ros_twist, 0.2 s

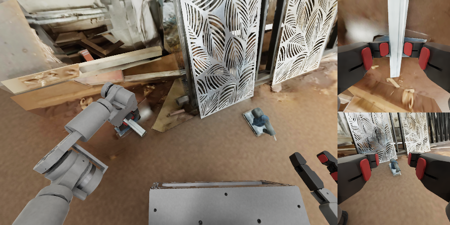R 278 -434 318, 93 2 -38, 2 -100 0, 106. L 543 442 31, 4 7 -100, -74 68 2, 20. Camera 261 199 941, 35 -2 -94, -2 -100 2

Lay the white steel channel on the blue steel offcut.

right_twist: {linear: {x: 0.000, y: 0.000, z: 0.000}, angular: {x: 0.00, y: 0.00, z: 0.00}}
right_gripper: {position: 0.106}
left_twist: {linear: {x: 0.010, y: 0.002, z: -0.004}, angular: {x: 0.00, y: 0.00, z: -0.07}}
left_gripper: {position: 0.011}
